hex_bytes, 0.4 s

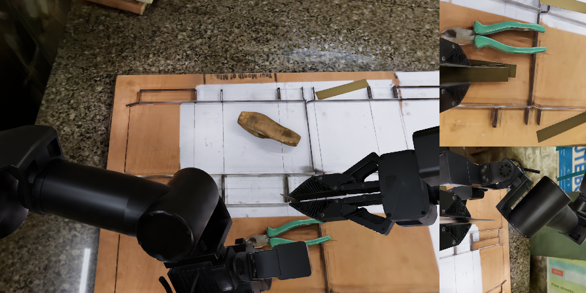R 115 496 115, -80 61 4, 4 0 100, 7. L 85 737 35, 41 91 5, 12 0 -99, 23. Camera 776, 0 93 37, 100 0 0

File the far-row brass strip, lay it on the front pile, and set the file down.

800800800800800800FFF7F07F782B800800800FFF
